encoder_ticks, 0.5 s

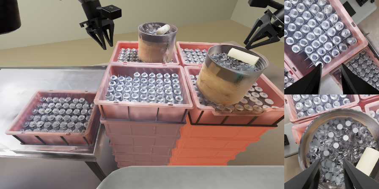R joints -47 77 -18 -109 23 38 -84, 519 -299 1213, 17 45 -88, 94 -34 0, 33. L joints -93 27 -86 -34 41 -43 -100, 547 187 1196, -22 -27 -94, -77 64 -1, 28. Torso joints 709. Base. Camera 65 62 1432, 70 0 -71, 0 -100 0
1516,2923,1843,807,2315,2479,1090,33,992,2352,1069,1659,2511,1564,916,28,709,0,0,2048

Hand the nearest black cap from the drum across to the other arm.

1529,2906,1846,830,2280,2343,1014,26,992,2352,1069,1659,2511,1564,916,29,709,0,0,2048
